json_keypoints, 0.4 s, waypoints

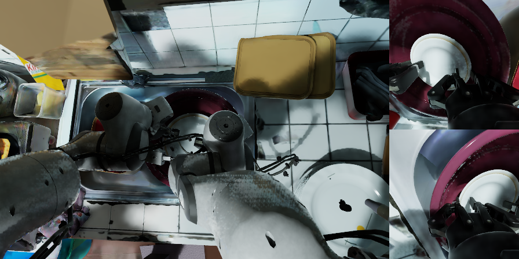R 497 -69 52, 1 13 -99, 22 97 13, 38. L 550 87 58, 3 -15 -99, 23 96 -14, 39. Camera 358 -130 916, 24 15 -96, 2 -99 -14
{"right": {"points": [495.9, -85.0, 171.2, 490.9, -97.0, 48.5, 503.9, -41.0, 56.2]}, "left": {"points": [546.8, 105.0, 176.9, 556.9, 115.0, 54.1, 543.3, 58.2, 62.6]}}

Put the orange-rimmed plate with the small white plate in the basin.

{"right": {"points": [513.6, -73.7, 149.8, 510.4, -92.7, 27.8, 523.2, -36.0, 32.6]}, "left": {"points": [550.2, 91.4, 154.2, 560.5, 109.1, 32.4, 547.4, 52.5, 37.0]}}
